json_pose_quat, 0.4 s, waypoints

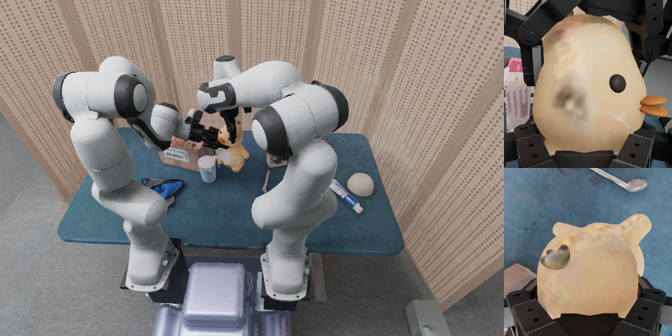R 395 -13 279, 0 -1 -100, -95 -30 0, 71. L 388 1 246, -6 -95 -29, -97 -1 23, 63. Camera -537 -157 1066, 69 4 -72, 6 -100 0
{"right": {"position": [0.395, -0.013, 0.279], "rotation": [0.003, 0.806, -0.592, 0.000], "gripper": 0.071}, "left": {"position": [0.388, 0.001, 0.246], "rotation": [0.481, 0.616, -0.516, 0.350], "gripper": 0.063}}

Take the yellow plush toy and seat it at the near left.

{"right": {"rotation": [0.000, 0.806, -0.592, 0.000], "gripper": 0.031}, "left": {"position": [0.387, 0.001, 0.245], "rotation": [0.480, 0.615, -0.519, 0.348], "gripper": 0.022}}
